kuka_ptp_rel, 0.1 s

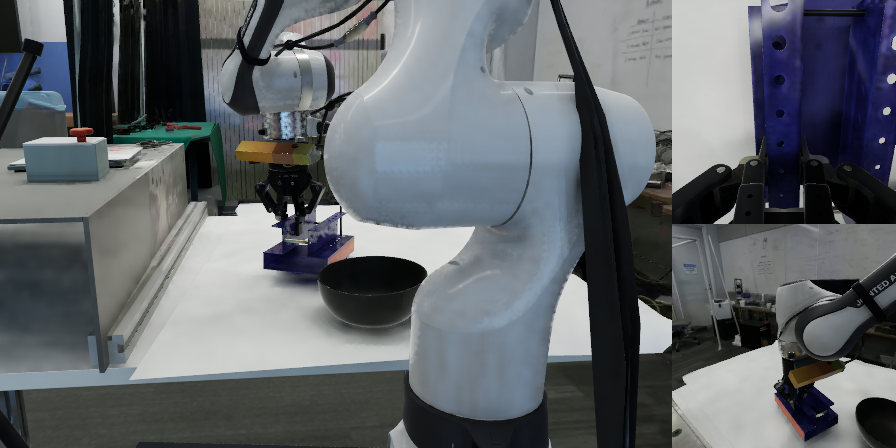R joints 17 27 5 -104 -6 130 39, 601 228 84, 0 -3 -100, -24 -97 3, 24. Camera -444 99 358, 97 4 -25, 4 -100 0

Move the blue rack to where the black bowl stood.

PTP_REL {A1 -0.79, A2 -0.27, A3 -0.32, A4 -0.43, A5 -0.02, A6 0.19, A7 -1.15}
GRIP(0.0)
